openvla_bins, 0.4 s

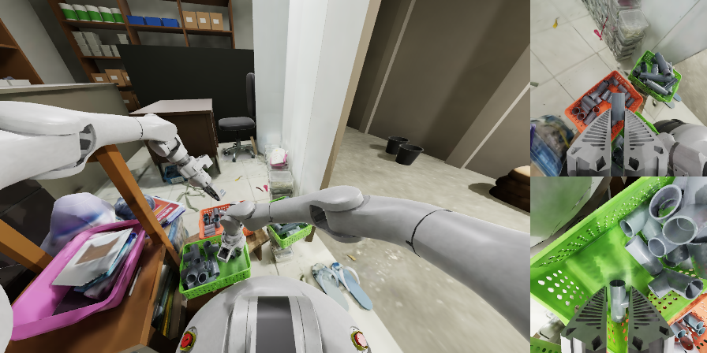R -158 373 749, -15 71 69, -94 -32 12, 50. L -240 102 767, 35 68 65, 86 3 -50, 28. Base. Camera 759, 0 -84 -54

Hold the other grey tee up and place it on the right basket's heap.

127 134 133 128 129 129 107 128 128 128 128 128 128 0 128 128 128
